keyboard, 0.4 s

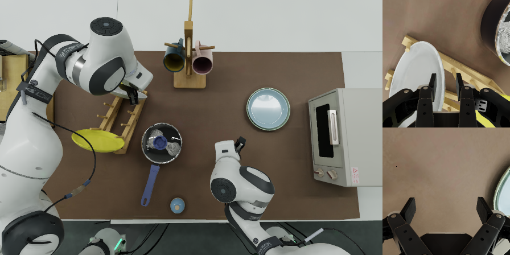R 186 818 0, 28 90 32, 49 -43 76, 88. L -222 728 198, -9 97 -23, 25 -20 -95, 31. Camera 879, 0 99 11, 100 0 0

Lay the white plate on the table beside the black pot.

R> a38 f1 s42 k4 q6 j1 x1 L> a1 x31
